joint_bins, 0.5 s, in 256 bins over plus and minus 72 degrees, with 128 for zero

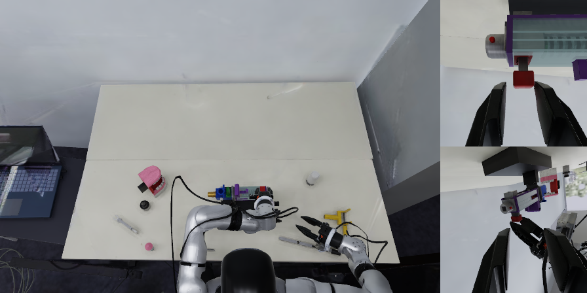R joints 14 -89 30 -1 -97 34 -54, 219 -207 119, 56 78 -27, -78 61 17, 31. L joints -109 14 -98 -2 34 21 -71, 327 -84 149, 74 -8 -67, 3 100 -9, 25. Camera -9 57 1138, 45 0 -89, -2 -100 -1

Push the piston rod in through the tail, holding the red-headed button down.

144 133 130 94 128 143 200 104 122 132 133 126 123 123 125 78
